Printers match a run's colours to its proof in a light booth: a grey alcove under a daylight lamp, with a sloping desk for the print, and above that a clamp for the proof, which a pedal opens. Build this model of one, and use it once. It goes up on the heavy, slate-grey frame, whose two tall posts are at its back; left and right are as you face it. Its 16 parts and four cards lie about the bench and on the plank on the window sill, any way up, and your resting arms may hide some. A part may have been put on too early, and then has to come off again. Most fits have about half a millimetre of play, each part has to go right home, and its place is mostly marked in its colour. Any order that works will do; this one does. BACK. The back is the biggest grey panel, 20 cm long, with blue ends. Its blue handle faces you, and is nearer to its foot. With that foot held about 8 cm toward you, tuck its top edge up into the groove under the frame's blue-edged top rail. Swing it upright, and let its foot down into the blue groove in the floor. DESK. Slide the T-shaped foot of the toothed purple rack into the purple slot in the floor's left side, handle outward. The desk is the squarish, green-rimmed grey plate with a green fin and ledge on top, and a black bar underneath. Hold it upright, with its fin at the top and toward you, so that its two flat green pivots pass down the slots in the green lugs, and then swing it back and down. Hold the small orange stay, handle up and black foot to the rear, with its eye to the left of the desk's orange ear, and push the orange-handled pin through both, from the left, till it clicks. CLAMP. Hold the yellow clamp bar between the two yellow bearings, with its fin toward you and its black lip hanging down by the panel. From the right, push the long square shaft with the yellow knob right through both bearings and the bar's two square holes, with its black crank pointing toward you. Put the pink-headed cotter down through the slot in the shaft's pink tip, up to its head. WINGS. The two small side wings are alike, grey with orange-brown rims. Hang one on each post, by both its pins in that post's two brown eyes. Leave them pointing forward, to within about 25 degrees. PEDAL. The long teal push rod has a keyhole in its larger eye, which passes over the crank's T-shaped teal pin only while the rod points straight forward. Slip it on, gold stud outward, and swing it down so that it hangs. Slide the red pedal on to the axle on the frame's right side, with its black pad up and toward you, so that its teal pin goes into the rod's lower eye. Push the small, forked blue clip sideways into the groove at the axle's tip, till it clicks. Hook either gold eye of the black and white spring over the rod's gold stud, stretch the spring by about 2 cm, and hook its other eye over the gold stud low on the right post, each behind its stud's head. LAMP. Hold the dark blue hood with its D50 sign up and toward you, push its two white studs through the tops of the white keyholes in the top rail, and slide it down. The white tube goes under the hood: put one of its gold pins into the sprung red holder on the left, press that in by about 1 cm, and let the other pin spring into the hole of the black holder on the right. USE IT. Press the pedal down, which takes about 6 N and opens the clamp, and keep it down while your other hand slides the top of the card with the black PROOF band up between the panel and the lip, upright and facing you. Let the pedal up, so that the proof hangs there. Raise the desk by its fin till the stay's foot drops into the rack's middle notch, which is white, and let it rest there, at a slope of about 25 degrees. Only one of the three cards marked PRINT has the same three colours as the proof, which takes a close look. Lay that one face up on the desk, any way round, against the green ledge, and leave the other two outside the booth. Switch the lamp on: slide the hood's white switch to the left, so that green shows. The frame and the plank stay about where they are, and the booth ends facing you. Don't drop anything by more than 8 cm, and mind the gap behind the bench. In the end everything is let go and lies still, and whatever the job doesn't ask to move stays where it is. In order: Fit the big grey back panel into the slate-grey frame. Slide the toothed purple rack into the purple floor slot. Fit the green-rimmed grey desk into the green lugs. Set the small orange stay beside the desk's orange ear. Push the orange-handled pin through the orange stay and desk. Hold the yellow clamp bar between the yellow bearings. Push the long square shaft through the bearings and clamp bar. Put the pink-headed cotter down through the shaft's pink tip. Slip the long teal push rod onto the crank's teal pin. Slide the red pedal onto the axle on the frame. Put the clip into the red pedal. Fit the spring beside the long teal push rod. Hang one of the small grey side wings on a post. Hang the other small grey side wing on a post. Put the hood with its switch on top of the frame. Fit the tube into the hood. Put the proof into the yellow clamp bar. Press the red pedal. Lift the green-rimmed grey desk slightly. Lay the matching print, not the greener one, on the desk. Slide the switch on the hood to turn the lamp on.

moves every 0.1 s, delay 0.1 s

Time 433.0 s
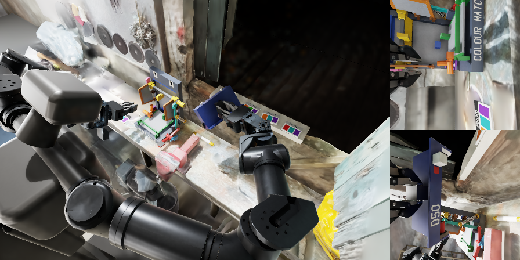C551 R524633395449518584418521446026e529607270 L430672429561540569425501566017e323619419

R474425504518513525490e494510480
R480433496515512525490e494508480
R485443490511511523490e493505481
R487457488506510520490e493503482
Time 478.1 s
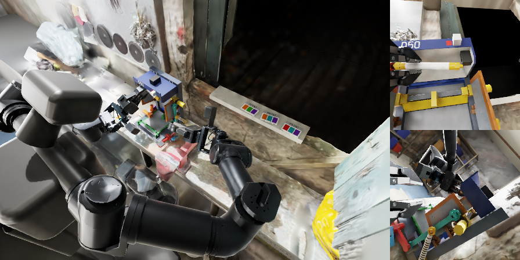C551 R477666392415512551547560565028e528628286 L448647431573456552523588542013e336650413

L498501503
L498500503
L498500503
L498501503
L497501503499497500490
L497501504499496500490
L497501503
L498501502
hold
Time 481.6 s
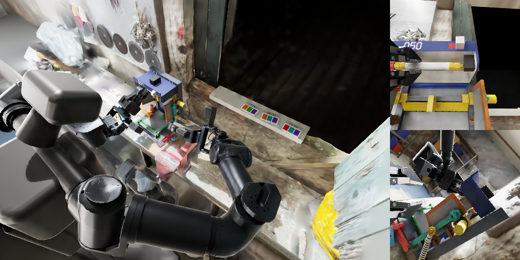C551 R477666392415512551547560565028e528628286 L448646432565454561529589536013e339659408

L502500497
L503500497
L503500497
L503500498e498504494
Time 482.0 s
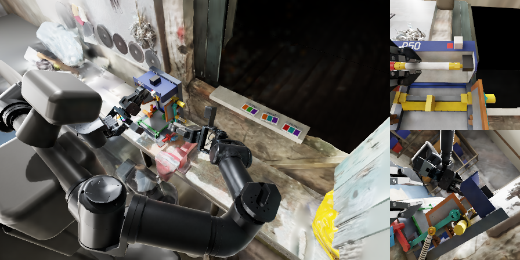C551 R477666392415512551547560565028e528628286 L449646431564454561529589536013e340660407

L502500498e497503495
hold
hold
hold
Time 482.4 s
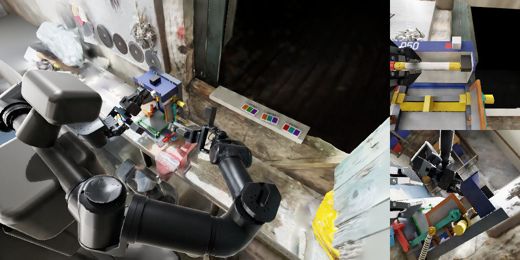C551 R477666392415512551547560565028e528628286 L449646431565454561529589536013e340661406

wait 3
L500500500499499500490
L499500500
L500500499
hold
L501500499
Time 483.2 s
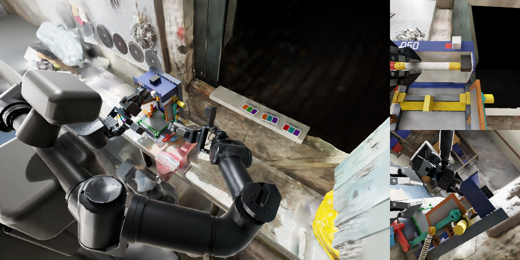C551 R477666392415512551547560565028e528628286 L449646431564455562529589535013e340661406

hold
Le499504495
Le498503495
hold
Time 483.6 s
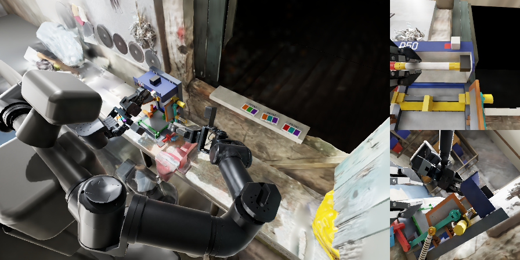C551 R477666392415512551547560565028e528628286 L450646430564455562529589535013e340662405

hold
hold
L500500500500500500514
L500500500500500500510
L500500500500500500508
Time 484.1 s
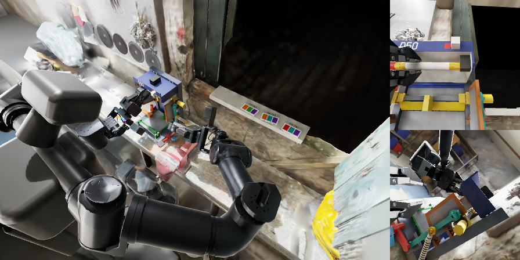C551 R477666392415512551547560565028e528628286 L450646430564455562529589535017e340662404

hold
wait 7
L493506493e494500496
L479515479e484501488
L475519475e480500486
